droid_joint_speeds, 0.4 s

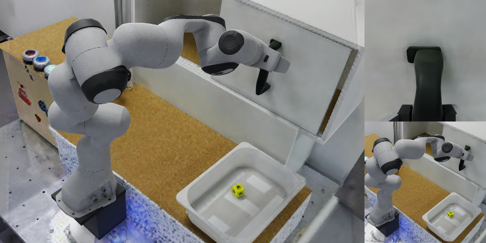R joints 36 -29 -62 -133 16 169 -5, 519 -295 476, 84 0 -54, 1 -100 1, 29. Camera -561 -827 1181, 59 48 -65, 67 -74 6

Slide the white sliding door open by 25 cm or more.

[-0.27, 0.02, 0.45, -0.21, 0.00, 0.13, 0.23, 0.69]
